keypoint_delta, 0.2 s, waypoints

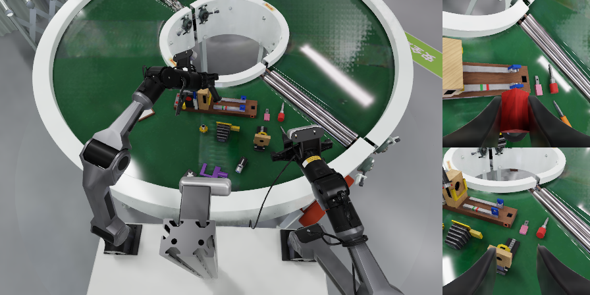R 204 648 383, -16 46 88, 97 -7 21, 36. L -40 692 617, 55 67 50, 82 -53 -21, 24. Camera 921, 1 88 47, 100 -1 0

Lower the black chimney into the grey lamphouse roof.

R502493504487475507497481509 L502476536439505552473471544
